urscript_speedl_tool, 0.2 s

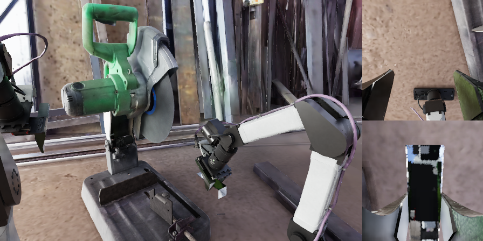R 112 503 697, -27 85 44, 83 -2 55, 39. L -391 266 508, -14 87 47, 96 1 27, 87. Camera 577, 0 35 94, 100 -1 0

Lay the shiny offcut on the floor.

speedl(in_tool([-0.021, 0.000, 0.063, 0.01, -0.01, 0.00]), a=5) # right
rq_move(255) # right
speedl(in_tool([0.000, 0.000, 0.000, 0.00, 0.00, 0.00]), a=5) # left
rq_move(0) # left
